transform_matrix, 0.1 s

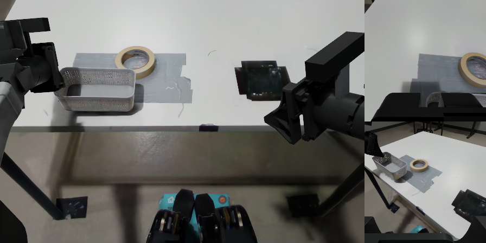R 396 -135 177, 69 58 -44, 64 -77 -1, 46. L 572 329 79, 81 -2 -58, 2 -100 6, 2. Camera 71 31 611, 58 1 -81, 0 -100 -1
right matrix: 0.342 0.639 0.689 0.396 0.275 -0.769 0.577 -0.135 0.899 -0.008 -0.438 0.177; gripper: 0.046
left matrix: 0.584 0.022 0.811 0.572 0.063 -0.998 -0.019 0.329 0.809 0.062 -0.584 0.079; gripper: 0.002

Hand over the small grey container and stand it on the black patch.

right matrix: 0.319 0.660 0.680 0.410 0.285 -0.751 0.596 -0.127 0.904 0.004 -0.428 0.178; gripper: 0.045
left matrix: 0.541 -0.102 0.835 0.568 -0.012 -0.993 -0.114 0.280 0.841 0.052 -0.539 0.115; gripper: 0.000
